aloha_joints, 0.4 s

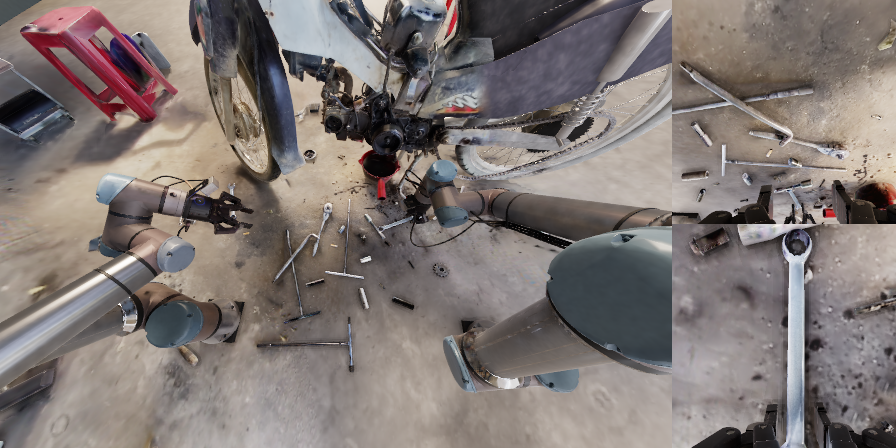R joints 99 -71 120 -139 -89 76, 466 -263 16, 0 0 -100, 91 41 0, 32. L joints 73 -114 142 -143 -128 54, 325 342 233, 13 -69 -71, 98 19 0, 50. Camera 72 -2 782, 41 8 -91, 8 -100 -6
[1.276, -1.990, 2.486, -2.498, -2.235, 0.941, 0.57, 1.733, -1.241, 2.096, -2.427, -1.561, 1.319, 0.37]

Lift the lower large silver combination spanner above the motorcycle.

[1.276, -1.990, 2.486, -2.498, -2.235, 0.941, 0.58, 1.732, -1.240, 2.097, -2.429, -1.561, 1.317, 0.00]
